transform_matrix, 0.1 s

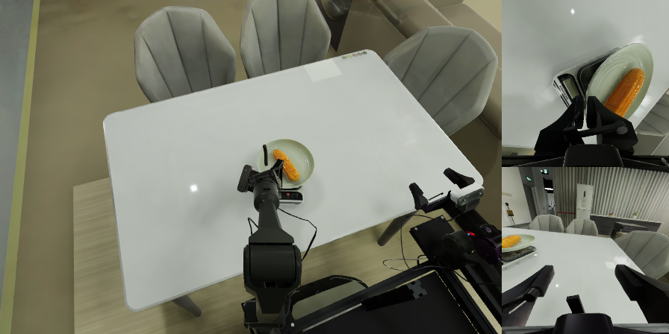R 178 -287 162, 99 3 -16, 5 -99 10, 98. L 339 139 88, 33 -31 -89, 67 -59 45, 4. Camera -43 339 925, 48 -16 -86, -31 -95 0
right matrix: 0.156 0.049 0.987 0.178 0.104 -0.994 0.033 -0.287 0.982 0.098 -0.160 0.162; gripper: 0.098
left matrix: 0.665 0.668 0.334 0.339 0.747 -0.590 -0.307 0.139 -0.008 0.454 -0.891 0.088; gripper: 0.004

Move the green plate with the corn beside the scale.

right matrix: 0.155 0.049 0.987 0.178 0.105 -0.994 0.033 -0.287 0.982 0.098 -0.160 0.162
left matrix: 0.670 0.664 0.333 0.335 0.742 -0.594 -0.310 0.099 -0.008 0.455 -0.891 0.088; gripper: 0.000
